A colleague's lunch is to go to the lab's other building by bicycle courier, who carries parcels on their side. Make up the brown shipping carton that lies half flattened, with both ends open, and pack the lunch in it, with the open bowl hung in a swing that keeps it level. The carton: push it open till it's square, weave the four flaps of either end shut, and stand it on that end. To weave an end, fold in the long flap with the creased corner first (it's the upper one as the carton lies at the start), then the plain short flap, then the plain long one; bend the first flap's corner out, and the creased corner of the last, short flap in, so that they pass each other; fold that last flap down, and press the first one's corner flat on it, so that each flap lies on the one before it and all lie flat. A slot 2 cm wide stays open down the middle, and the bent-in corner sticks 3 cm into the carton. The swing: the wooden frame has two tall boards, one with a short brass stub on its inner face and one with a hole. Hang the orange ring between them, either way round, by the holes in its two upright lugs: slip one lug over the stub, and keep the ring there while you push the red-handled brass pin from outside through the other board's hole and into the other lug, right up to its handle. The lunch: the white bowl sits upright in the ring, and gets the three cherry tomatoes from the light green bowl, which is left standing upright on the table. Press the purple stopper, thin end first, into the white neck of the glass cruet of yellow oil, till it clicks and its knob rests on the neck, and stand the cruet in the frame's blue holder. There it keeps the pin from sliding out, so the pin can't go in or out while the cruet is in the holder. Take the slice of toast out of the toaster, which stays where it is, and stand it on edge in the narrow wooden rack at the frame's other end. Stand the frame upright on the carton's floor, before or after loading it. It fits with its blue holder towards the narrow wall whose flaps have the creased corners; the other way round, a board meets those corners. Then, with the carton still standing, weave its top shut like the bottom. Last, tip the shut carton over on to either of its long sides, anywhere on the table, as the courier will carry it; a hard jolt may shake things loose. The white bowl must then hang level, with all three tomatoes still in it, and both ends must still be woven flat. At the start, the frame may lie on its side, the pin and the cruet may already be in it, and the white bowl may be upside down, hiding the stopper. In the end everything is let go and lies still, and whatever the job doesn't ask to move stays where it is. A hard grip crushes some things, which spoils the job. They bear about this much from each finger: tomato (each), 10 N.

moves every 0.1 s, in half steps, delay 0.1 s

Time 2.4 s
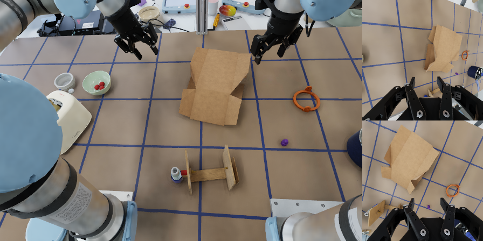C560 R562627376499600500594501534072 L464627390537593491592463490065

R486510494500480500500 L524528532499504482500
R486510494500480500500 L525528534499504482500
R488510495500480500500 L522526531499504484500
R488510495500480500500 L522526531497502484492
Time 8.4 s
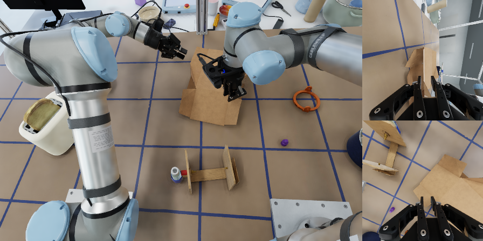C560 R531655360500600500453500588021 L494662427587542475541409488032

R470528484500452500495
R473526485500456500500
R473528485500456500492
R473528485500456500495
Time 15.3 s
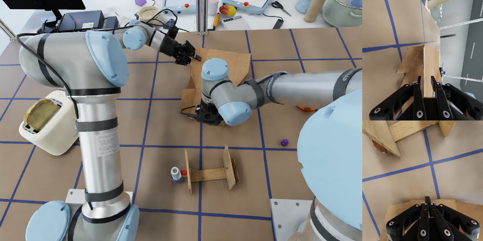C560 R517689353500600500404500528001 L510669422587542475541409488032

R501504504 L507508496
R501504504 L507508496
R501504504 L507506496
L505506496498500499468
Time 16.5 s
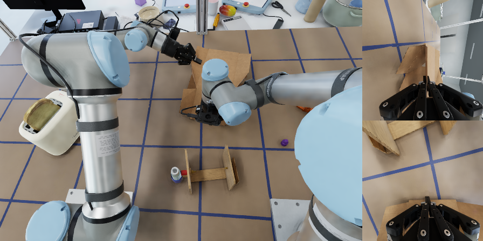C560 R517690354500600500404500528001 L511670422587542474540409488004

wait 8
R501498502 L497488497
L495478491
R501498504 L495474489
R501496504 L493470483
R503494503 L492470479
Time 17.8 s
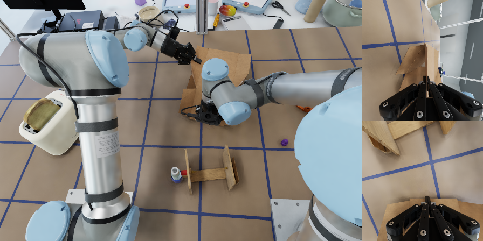C560 R517690354500600500404500528001 L510668420587542474540409488004

R503492503 L493470475
R501490504 L492470473
R501488504 L489472472
R500486506 L489472470
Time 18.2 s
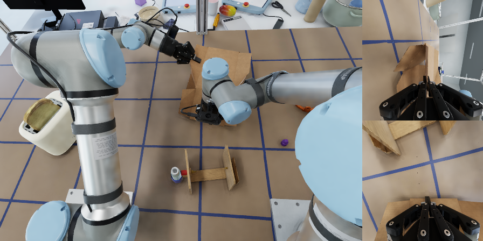C560 R517689354500600499404500528001 L510664418587542475540409488004

R497486511508500498500 L486474473
R496486516513500496500 L482474474
R492486523523498493500 L477476480498498501497
R487486527531498491500 L473478485
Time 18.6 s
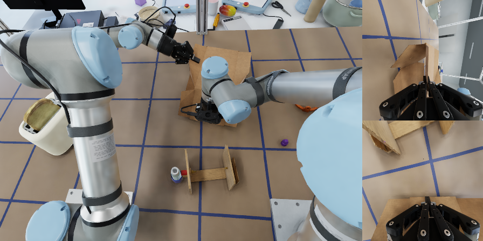C560 R517688356501600503404500528001 L508661414587542475540409488004

R484488532534498490500 L467480489
R482488537538498489500 L465480494500496500497
R486492529529498491500 L472486496
R486496529529498493500 L472488498
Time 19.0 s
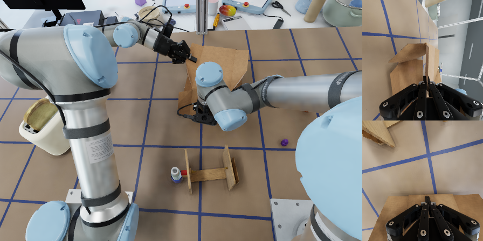C560 R515686360505598517404501527001 L504659413588542476540409489004

R485498527527498494500 L472490498
R487498525525498494500 L475490499
R487500525525498493500 L473492500
R487500525525498493500 L475492499501498502497
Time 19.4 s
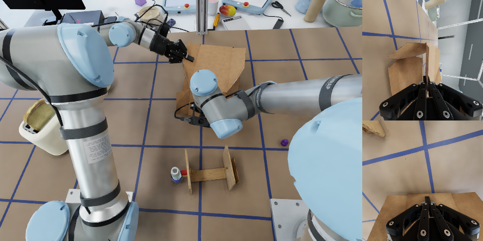C560 R513685363508596528403500526001 L501657413588542476540409489004

R487500525525498493500 L475494499
R489500520519500494500 L479494498
R491500517520500496500 L480496497
R491500517520500496500 L482496497
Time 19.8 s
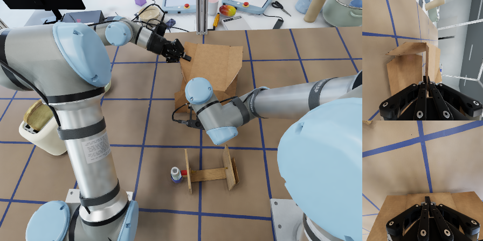C560 R512685366510592537403501525001 L499656413588542477541409489004

R490500516520500496500 L482496495
R492502515519498494500 L482496495
R493502511513500496500 L486498496
R495502510513500496500 L488498495498498501497
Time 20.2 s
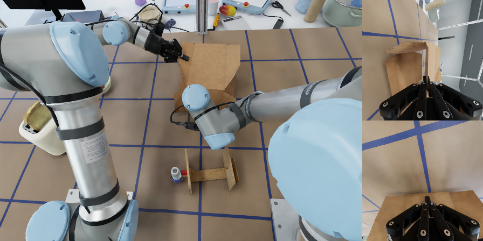C560 R511685368511589544403500525001 L497656413588542477541409489004

R496502507513500496500 L488500495
R496502507513500496500 L489500493
R495502506513500496500 L489500493
R495502506511500497500 L489498493
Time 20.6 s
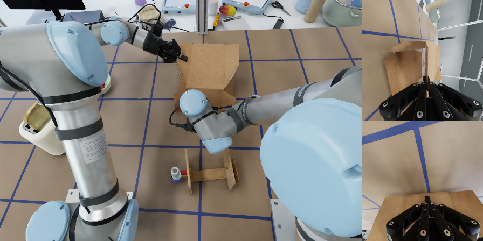C560 R510685369513586549403501525001 L495656412588542478541409490004

R495502506512500498500 L490498495
R497502503508500500500 L493500496
R499500502508500498500 L494500495
L496500493
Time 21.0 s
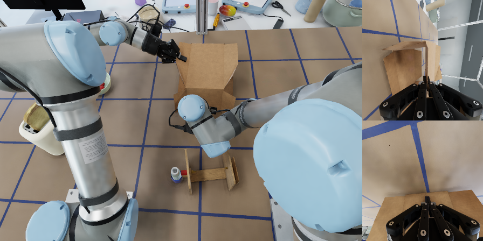C560 R509685370513584553403500524001 L494655412588542478541409491004

R500500500 L496500493
R500502500504500499500 L495500491
R500502500504500499500 L495500491
R498502499504498499500 L495502491
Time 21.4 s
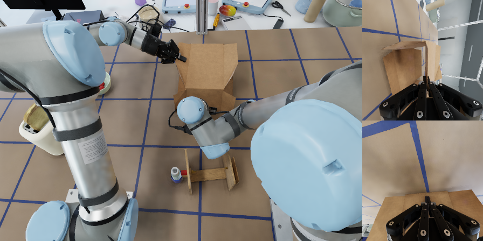C560 R509685370514583554403500524001 L494655411588542478541409491004

R498502499504498499500 L495502491
R498500499504498499500 L495502491
R498500501504500499500 L495502491
L496500493
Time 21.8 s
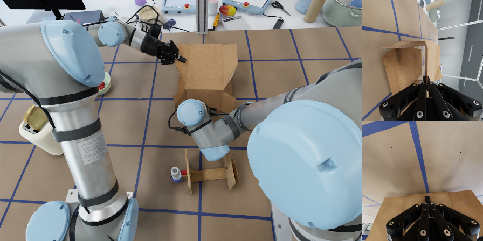C560 R509686370514582556403501524001 L494655410588542478541409491004

L496500495
hold
hold
hold
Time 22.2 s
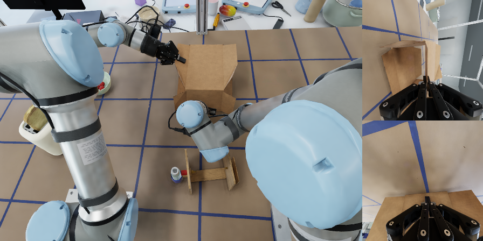C560 R509686370515581557403501524001 L493655409588542478541409491004

hold
R501500504
R500500506
R500500508
R500500508
R500500508
R500500508
R502500508
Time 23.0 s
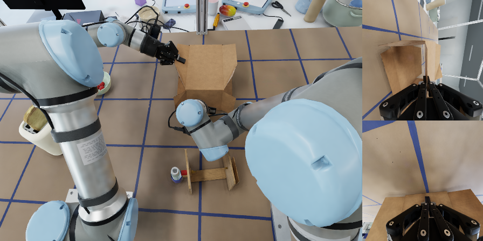C560 R509685371515581557403500524001 L493655409588542478541409491004

R503500510
R503500510
R502500508
R500500506
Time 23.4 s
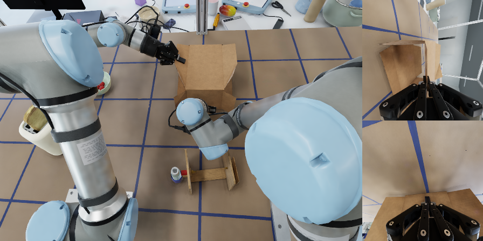C560 R509685372515581557403500524001 L493655409588542478541409491004

R500500506
R500502506
R500502508
R502502508
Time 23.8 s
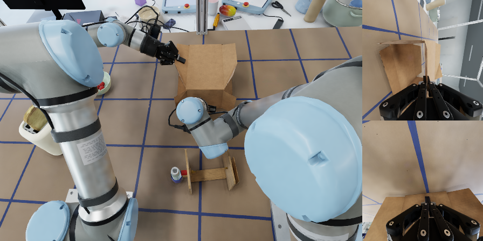C560 R509685373515581557403500524001 L493655409588542478541409491004

R502500506
R501500504
hold
hold
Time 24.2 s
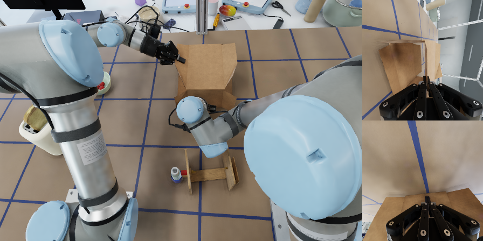C560 R509685374515581557403501524001 L493655409588542478541409491004

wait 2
R504494493499500502500 L500502500498500501497
R507488483497502505500 L500504500494500500497
R511480474498504507500 L500506500492500500497
R513474467496506507500 L500508500490500501497
R514472464496506507500 L500506500490500501497
R518470463489512514500 L500506500492500500497
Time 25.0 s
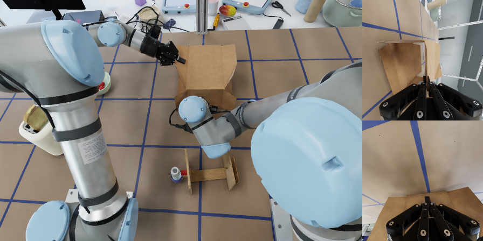C560 R510683371513582555403498526001 L493656409588542476541409494004

R521470466485518521500 L500504500
R521472471484518524500
R521472471481522529500 L494502502
R522470470478524530500 L488502502
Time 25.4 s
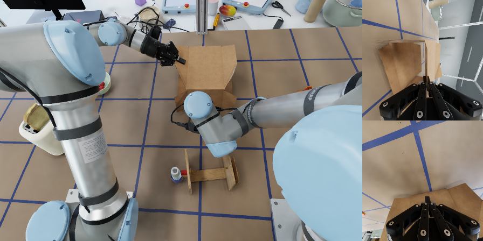C560 R513680367510586550406492532001 L493657409588541475541409496004

R519472473479524529500 L486502502
R521470473478524530500 L480500502
R523470472478526532500 L478500502
R522472475479524529500 L478500502
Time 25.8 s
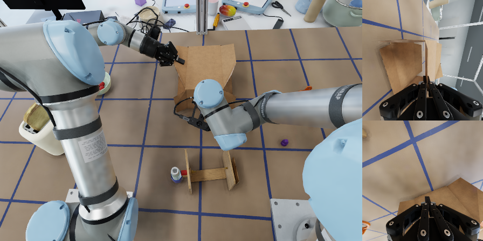C560 R515677364503591541411484542001 L492657409588541475541409496004

R521472473478524530500 L476500503
R521470473478526532500 L473502502
R520474475479522529500 L474502504
R522472475478524530500 L471502502
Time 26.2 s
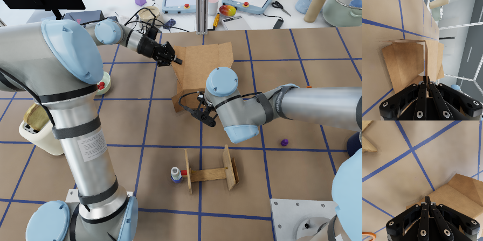C560 R518673361495594532418478553001 L489657410588541475541409496004

R524470474476526532500 L470502503
R520472475479524529500 L473502502
R522472477478526532500 L471502502
R525470478476526532500 L470504503
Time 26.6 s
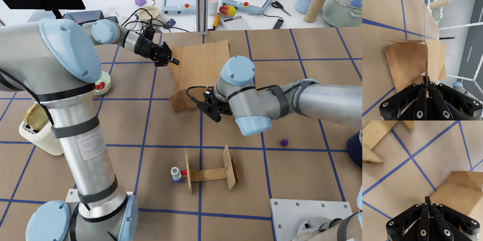C560 R520670358486596525427473563001 L486657410588541475541409496004

R522474483479522529500 L474504504
R525474486478524532500 L472504504
R526472488476526532500 L470502503
R522476491479522527500 L474502504
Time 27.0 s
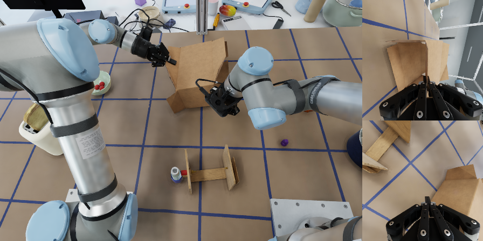C560 R523667357476595518437471572001 L482658410588541475541409496004

R525476494478526530499 L480500502
R527474498476526532500 L488500502
R523478501481524527500 L492500502
R525478507479524529500 L496500501
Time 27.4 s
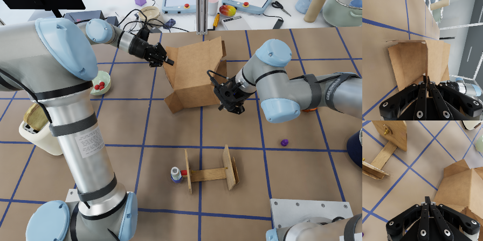C560 R526665356465593511449471581001 L480658410588541475541409496004

R529478512479524529500 L496502501
R527480513481522529500
R529480519479522529500
R530480522479522529500
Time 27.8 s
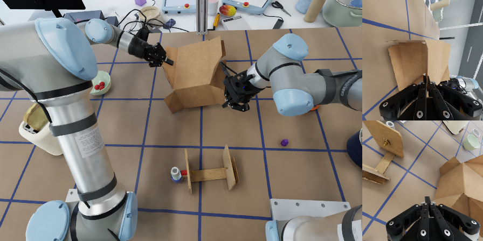C560 R530662358455589508460473588001 L480658410588541475541409496004

R531482526479524529500
R531484528479524529500
R531486533479524527500
R531486533481522527500
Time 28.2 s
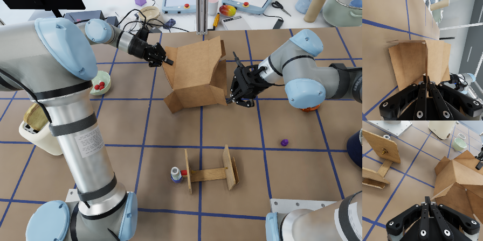C560 R533660361445584505472476593001 L480658410588541475541409496004

R526488530484518522499
R526490530484518522500
R526490530484518522500
R526490530484518524500
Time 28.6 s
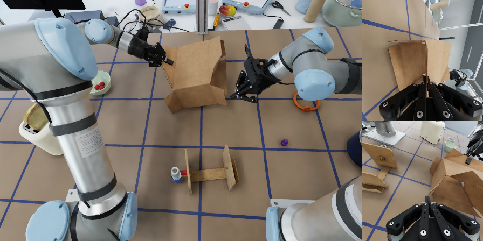C560 R537659365438578504482481596001 L480658410588541475541409496004

R525490528484518522500
R524490526485516521500
R521490523485516519499
R521492521486514517500
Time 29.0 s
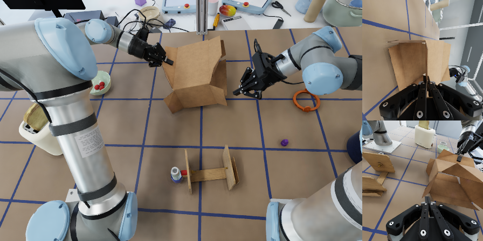C560 R540658368431573504490486599001 L480658410588541475541409496004

R518492520488514516499
R516494518489512514499
R515494516489510514500
R513496515491508511499
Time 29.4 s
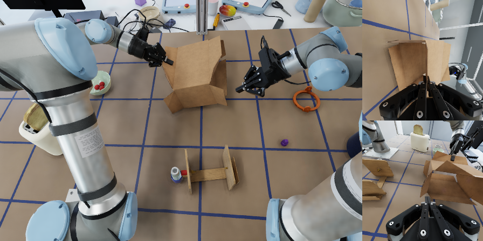C560 R542657370427568504496490599001 L480658410588541475541409496004

R512496513493508511500
R510496512494508508500
R509496510494506508500
R509496510494506508499
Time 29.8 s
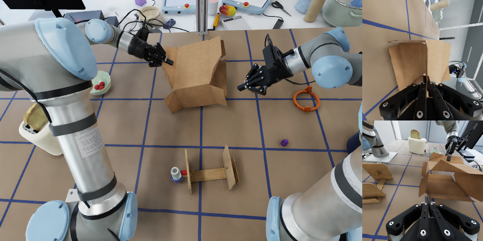C560 R543656372424565504500493600001 L480658410588541475541409496004

R507496508494506508500
R507496508495506506500
R506498507495504506500
R506498507495504506500
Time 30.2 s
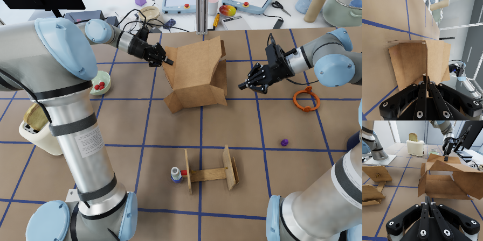C560 R544656373423563505502495600001 L480658410588541475541409496004

R506498507495504506500
R506498505495504506500
R504498505497504505500
R504498505497504505500
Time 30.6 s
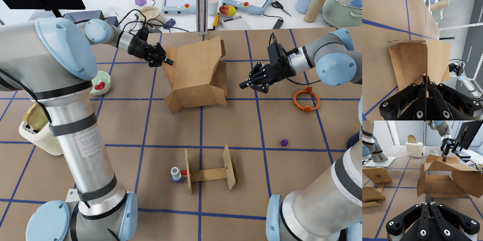C560 R545656374421561505504497600001 L480658410588541475541409496004

R504498505497504505500
R504498505497504503500
R506498505495504504500
R506498505495504504500
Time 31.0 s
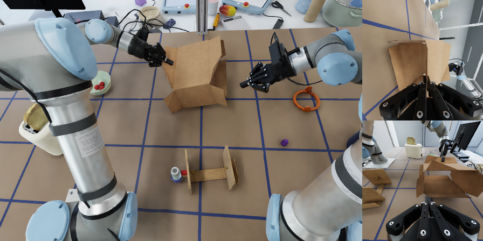C560 R546655375420560506506498600001 L480658410588541475541409496004

R506498505495504504500
R503498503
hold
hold
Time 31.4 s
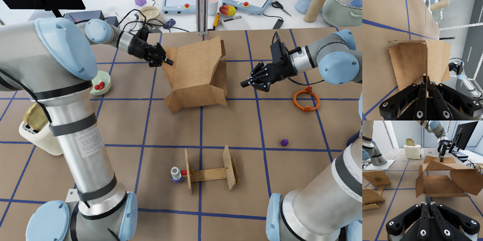C560 R546655375420559506507500600001 L480658410588541475541409496004

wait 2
R493496492
R487490483501498502500
R480486475
R474482468
R471480465
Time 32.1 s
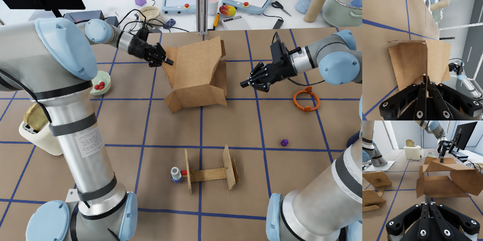C560 R545654373419559506507500600001 L480658410588541475541409496004

R470480463
R470480461
R470480461501498502500
R476484470
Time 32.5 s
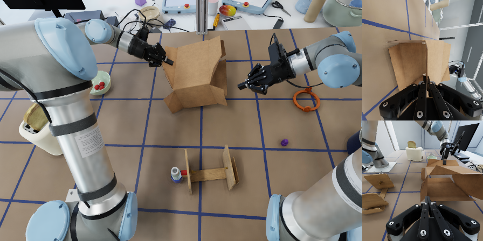C560 R542652369419558505507500600001 L480658410588541475541409496004

R473486473
R471488473
R467488472
R462488472
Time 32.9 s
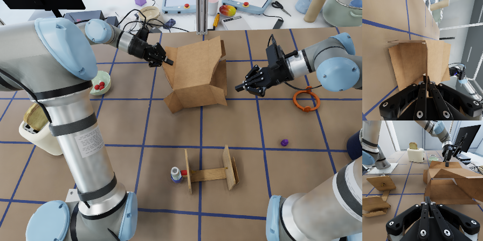C560 R538650366418558505506500600001 L480658410588541475541409496004

R462486470501498502500
R460486470
R463488474
R461494480
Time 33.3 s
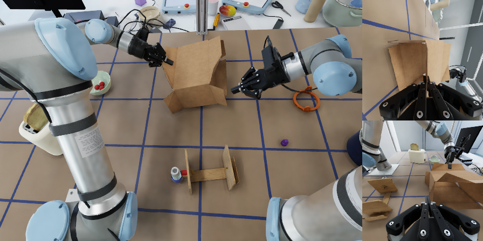C560 R534649363418557504506500600001 L480658410588541475541409496004

R459500487
R456506492
R453508495
R451512498
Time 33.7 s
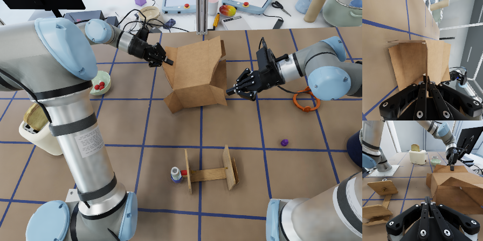C560 R529648361418557504505500600001 L480658410588541475541409496004

R460510499
R478508509
R495506518
R509504529
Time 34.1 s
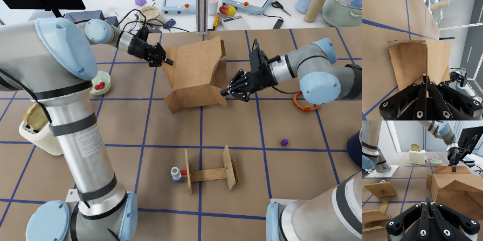C560 R525650362418557504505500600001 L480658410588541475541409496004

R516502533
R517504537
R517506537
R514510533
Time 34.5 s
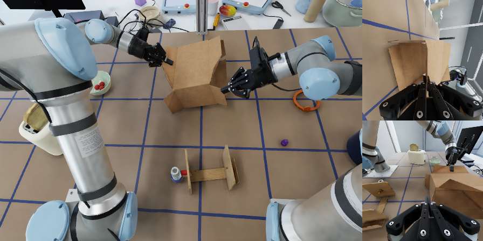C560 R527650366418557504505500600001 L480658410588541475541409496004

R512512532
R509516529
R504518526
R501520523
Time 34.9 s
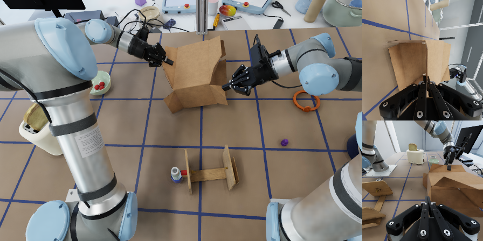C560 R528651370418557504505501600001 L480658410588541475541409496004

R496522520
R494520514
R493516511
R501500504
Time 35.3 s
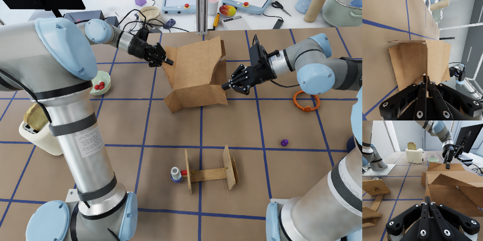C560 R528654372418557504505500600001 L480658410588541475541409496004

R508486498
R509482495
R516478504
R520476513
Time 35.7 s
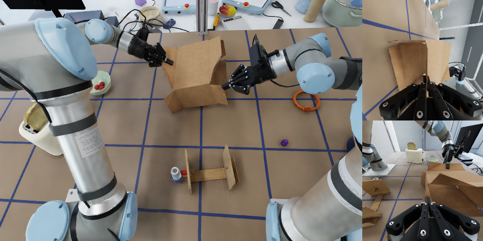C560 R528653372418557504505501600001 L480658410588541475541409496004

R523476522
R527476527
R528476531
R529478533
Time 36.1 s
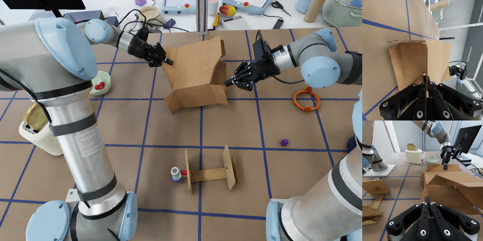C560 R531650375418557504505500600001 L480658410588541475541409496004

R528480531
R521480535
R515480537
R510480541
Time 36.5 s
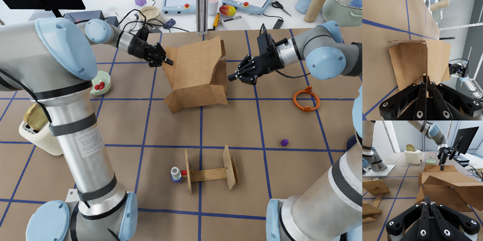C560 R534647379418557504505500600001 L480658410588541475541409496004

R509482543
R507482544
R505482544
R504482543
